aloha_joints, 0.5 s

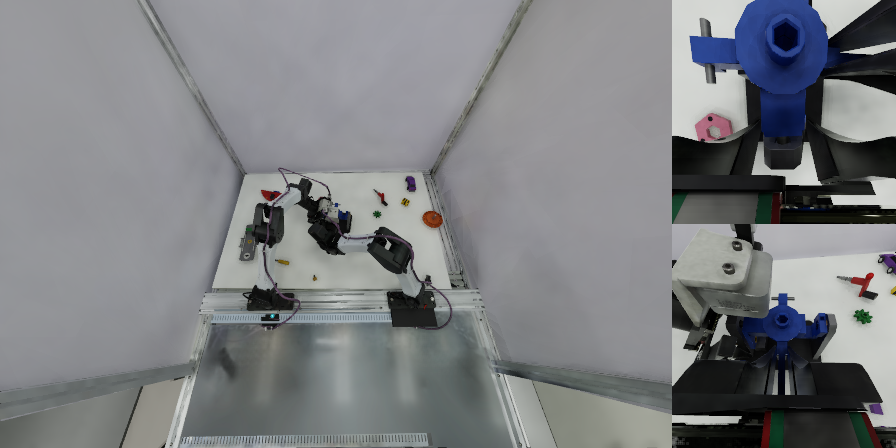R joints 59 119 72 7 63 36, 362 28 88, 94 -16 -29, -17 -99 0, 16. L joints -16 132 102 -54 42 80, 415 90 36, -10 -67 -74, -99 16 -1, 69. Camera -146 2 970, 49 1 -87, -1 -100 -2
[-0.287, 2.296, 1.783, -0.936, 0.730, 1.398, 0.79, 1.034, 2.084, 1.258, 0.130, 1.106, 0.636, 0.18]

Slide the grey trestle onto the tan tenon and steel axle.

[-0.309, 2.306, 1.814, -0.950, 0.698, 1.383, 0.32, 1.035, 2.084, 1.258, 0.129, 1.104, 0.635, 0.00]
